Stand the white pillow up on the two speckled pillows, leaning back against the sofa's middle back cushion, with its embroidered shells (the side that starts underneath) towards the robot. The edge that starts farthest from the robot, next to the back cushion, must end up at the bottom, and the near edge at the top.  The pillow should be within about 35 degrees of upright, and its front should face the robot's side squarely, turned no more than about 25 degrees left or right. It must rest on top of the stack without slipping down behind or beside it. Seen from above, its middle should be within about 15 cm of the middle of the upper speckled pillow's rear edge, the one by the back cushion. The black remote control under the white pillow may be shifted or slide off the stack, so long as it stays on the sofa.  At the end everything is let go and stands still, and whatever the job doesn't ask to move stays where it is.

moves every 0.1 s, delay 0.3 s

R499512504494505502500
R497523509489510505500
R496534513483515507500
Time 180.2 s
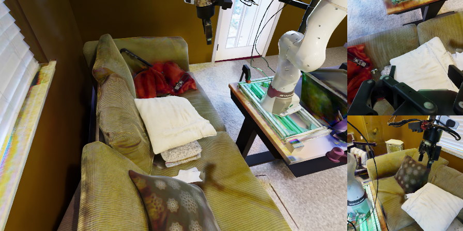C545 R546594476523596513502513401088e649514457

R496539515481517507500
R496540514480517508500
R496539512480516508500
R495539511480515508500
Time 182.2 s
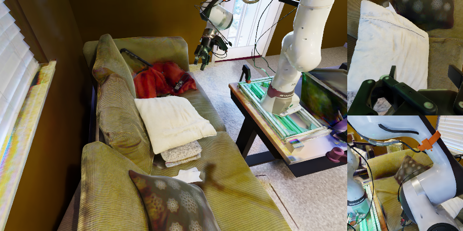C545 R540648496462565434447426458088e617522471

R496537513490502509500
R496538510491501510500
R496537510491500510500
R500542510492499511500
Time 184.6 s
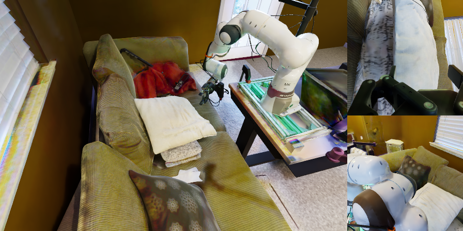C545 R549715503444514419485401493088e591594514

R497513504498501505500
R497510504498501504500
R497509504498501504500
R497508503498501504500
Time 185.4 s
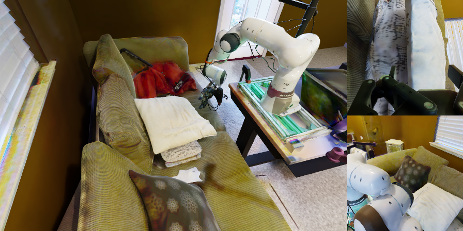C545 R549723504443511418489401495088e594605516

R497499503499501503500
R497498503499501503500
R497498503499501503500
R498498502
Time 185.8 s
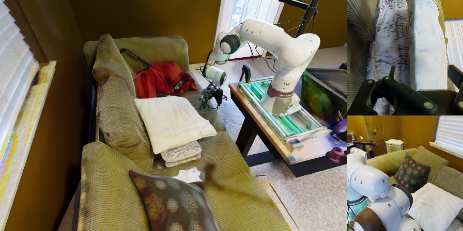C545 R549725503443510418490401495088e594607516

hold
hold
hold
hold
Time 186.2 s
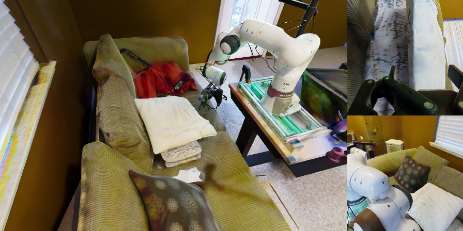C545 R549724504443508418492400496088e595608516

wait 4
R494499486
R489499472
R489499471
R489501463
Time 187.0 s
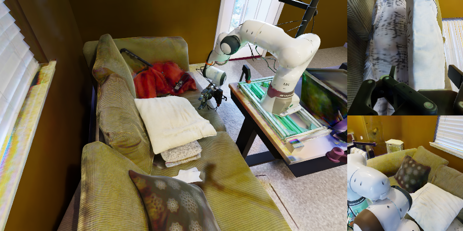C545 R548724504442507419493400496088e595609516

R488501460502501497500
R488500458503501497500
R488499458503501497500
R490491464503500498500
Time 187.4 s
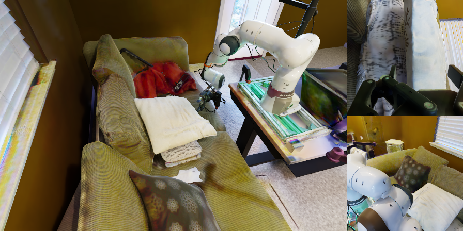C545 R544724495442504419495400499088e592608514

R491484471502501499500
R493471480502502502500
R494461488501503504500
R496451492500504507500
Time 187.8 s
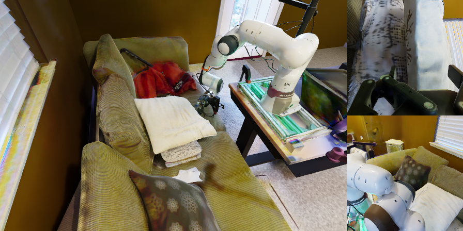C545 R539724484442502419496400500088e589606511

R496444494498505510500
R496436494495506514500
R495429493493507517500
R496444492495505513500
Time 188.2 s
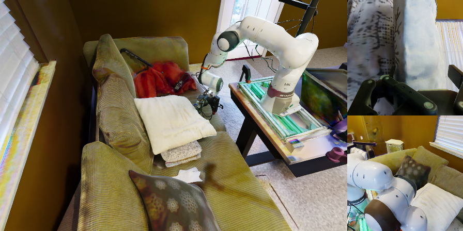C545 R537716482440499420502400500088e588601512

R499460492497503508500
R500474491499501504500
R501480491
R501482491
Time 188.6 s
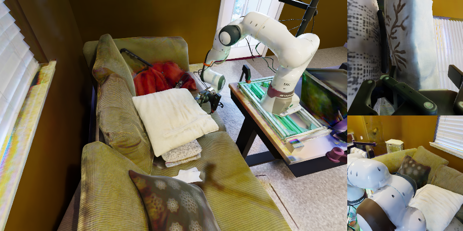C545 R536703482436486424516401504088e590596514

R500482492
R500484493
R501488494
R502494496
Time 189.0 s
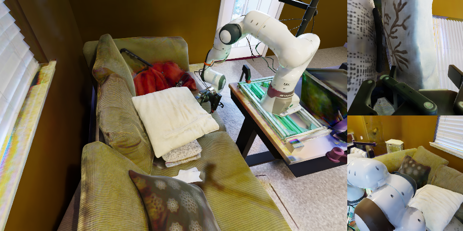C545 R536701482436485425518402504088e591594514

R502499498
R502503499
R502505499
R501505499
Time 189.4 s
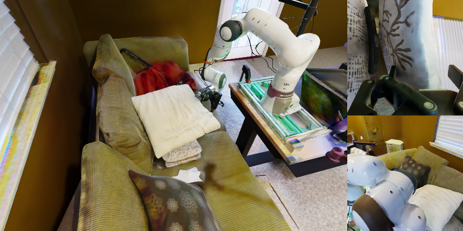C545 R535697480436484425519402505088e591591514

R501505500
R500505500
R500505501
R500504501
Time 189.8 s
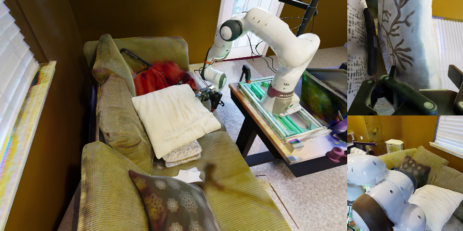C545 R536697480436484425518402505088e591591514

R500503500
R500503500
R500502500
R499502500
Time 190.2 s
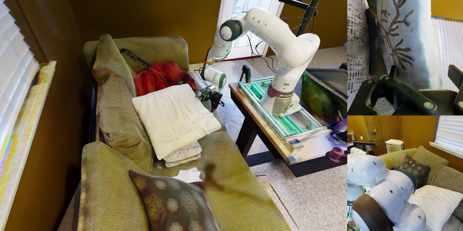C545 R536697480436485424518402504088e591591514

R499502500
R499502501
hold
hold
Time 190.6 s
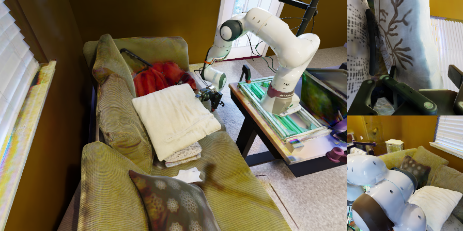C545 R536698480436485424518402504088e591591514

hold
hold
hold
hold
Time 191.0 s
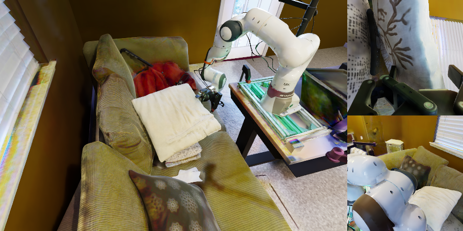C545 R536698480436485424518402504088e591591514

hold
R501496499505501503500
R501493499511501506500
R502490498516501508500
R502487497519501509500
R503487497516501505500
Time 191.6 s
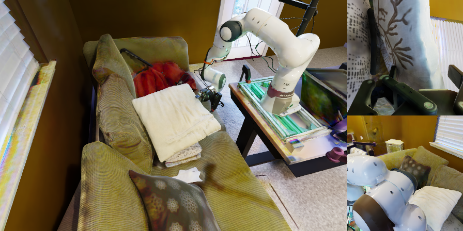C545 R536698480436485424521402501088e590591514

R504488497511501502500
R504491498507501500500
R505493498505501499500
R505495499504501499500
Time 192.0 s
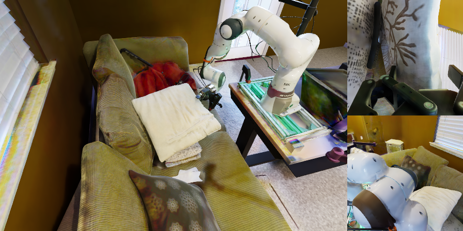C545 R535697480437490423529405489088e590588513

R504495499503501498500
R504495499503501498500
R503496500
R501497500
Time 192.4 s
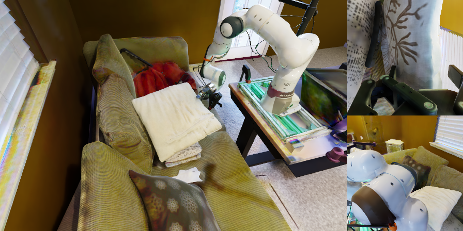C545 R536696479437491423530405486088e590585512

hold
hold
R499503501
R498503501
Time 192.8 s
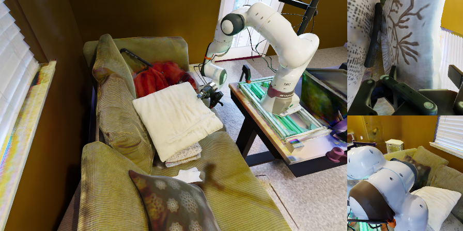C545 R537695479437494423528405484088e590582512

R498503501
R498503501
R498503501
R498503501
R499503501
R499503501
R499502500
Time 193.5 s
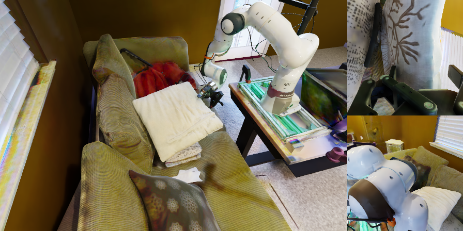C545 R537695479437494423528405484088e590581511

hold
hold
hold
hold
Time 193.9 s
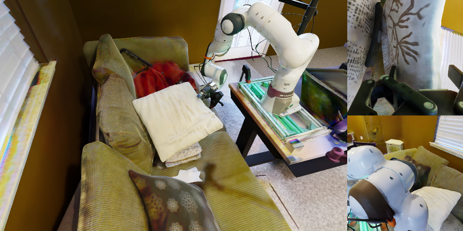C545 R537695479436494423528405484088e590582511

hold
hold
hold
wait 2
R500498500499500500460
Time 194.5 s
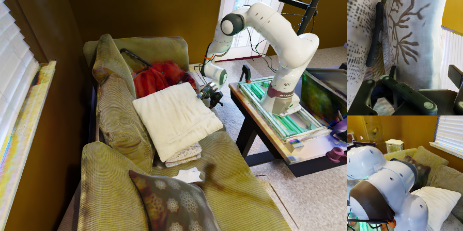C545 R536696479436494423528405484088e590582512

R500498500499500500460
R500499500499500500460
R500499500499500500460
R500499500499500500460
R500499500499500500460
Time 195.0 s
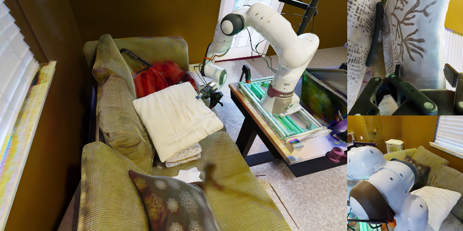C545 R536695479436494423528405484072e590582512

R500499500499500500460
hold
hold
hold
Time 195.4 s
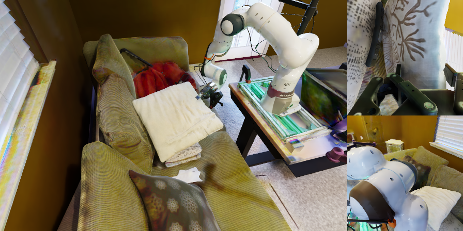C545 R536696479436494423528405484072e590580511

hold
R501483495502501496490
R501467490504503492490
R502452486506504488490
R502440482509505485490
R501433479511506482490
R501429476512507480490
R500428472511509477490
R499428470511511475490
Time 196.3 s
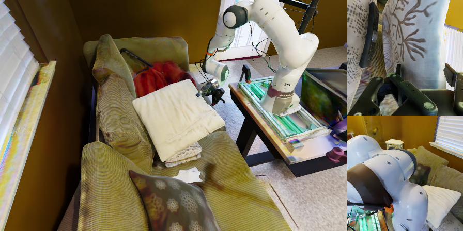C545 R536685477434503425519404480072e591566505

R500435473509513474490
R501442478506514473490
R503451486503516473490
R505459493502518473490
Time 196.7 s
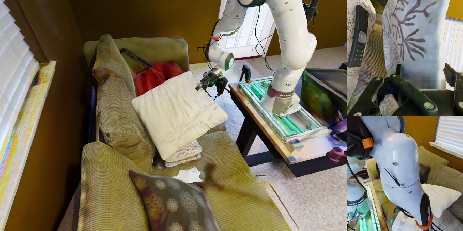C545 R535668470432522430498404471072e600540489

R500463498502519473490
R494461497502517474490
R480457495503515475490
R469453495504514476490
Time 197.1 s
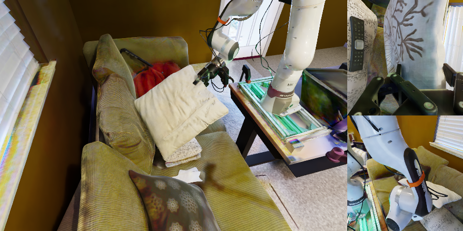C545 R533657465433542439469409472071e615523472

R463457497504511478490
R460462501505509480490
R461469506505508482490
R459477510506508483490
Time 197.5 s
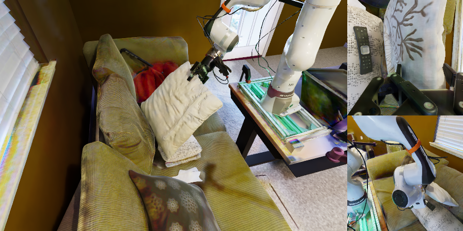C545 R524647461440559446444421476071e626517462

R457481511506507484490
R453484511507507484490
R449487509507506484490
R445490508508506485490
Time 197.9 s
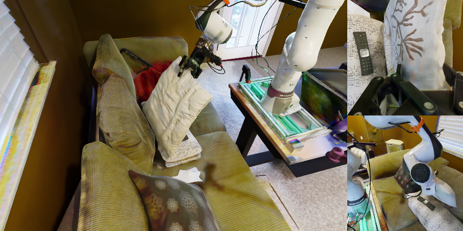C545 R514639459450571450429433476071e626517458

R442491507508505485490
R453493508506505491490
R452495507505504491490
R451495506505503490490
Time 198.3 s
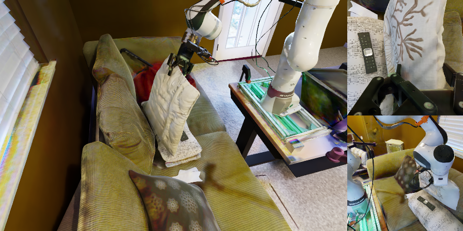C545 R502636458464582455418449474071e620519459

R449494506505503488490
R455493506504503491490
R457495507504503493490
R461496508504502494490
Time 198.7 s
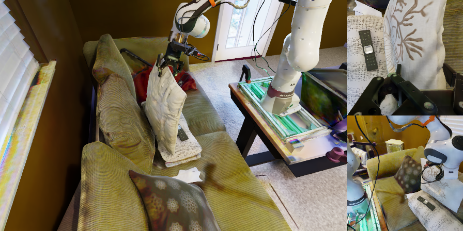C545 R491636456474587459412461473071e610523460

R465496508504502494490
R467495508504502495490
R471494508504502496490
R474493508503502497490
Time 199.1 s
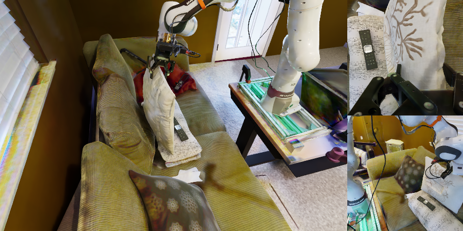C545 R482637455482590461409470473071e601528461

R477493508503502498490
R479492508503502499490
R479493508503502499490
R480492508503502499490
